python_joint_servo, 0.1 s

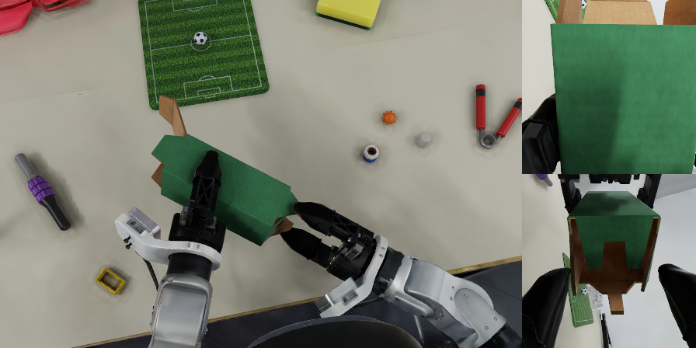R joints 1 -40 14 -24 -42 -28 -3, 239 -41 116, 62 78 11, 11 -23 97, 66. L joints -12 19 -24 -40 -89 -11 45, 310 56 131, 94 -29 -19, 12 -23 97, 64. Camera 103 28 672, 34 -7 -94, -20 -98 0
right.servo_j([0.021, -0.692, 0.242, -0.419, -0.742, -0.489, -0.054])
right.gripper.move(0.066)
left.servo_j([-0.213, 0.336, -0.423, -0.704, -1.558, -0.191, 0.784])
left.gripper.move(0.064)

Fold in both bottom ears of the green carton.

right.servo_j([0.014, -0.697, 0.243, -0.410, -0.738, -0.500, -0.059])
right.gripper.move(0.030)
left.servo_j([-0.213, 0.335, -0.423, -0.705, -1.558, -0.194, 0.785])
left.gripper.move(0.023)
